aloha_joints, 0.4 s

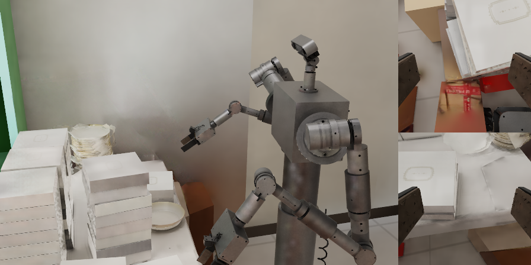R joints 60 -106 -67 -134 31 54 -9, 443 -452 207, 80 -3 -60, -4 -100 0, 78. L joints 94 111 -87 -135 8 93 -11, 441 460 194, 56 4 -83, 2 -100 -4, 78. Torso joints 227. Base. Camera 553 1520 990, -8 -94 -34, -100 9 0
[1.640, 1.941, -1.522, -2.355, 0.135, 1.625, -0.199, 1.00, 1.054, -1.852, -1.164, -2.343, 0.537, 0.939, -0.165, 1.00, 0.227, 0.000, 0.000, 0.000]

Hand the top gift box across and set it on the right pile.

[1.640, 1.941, -1.522, -2.355, 0.135, 1.625, -0.199, 1.00, 1.054, -1.852, -1.164, -2.343, 0.537, 0.939, -0.165, 1.00, 0.227, 0.000, -0.017, 0.000]
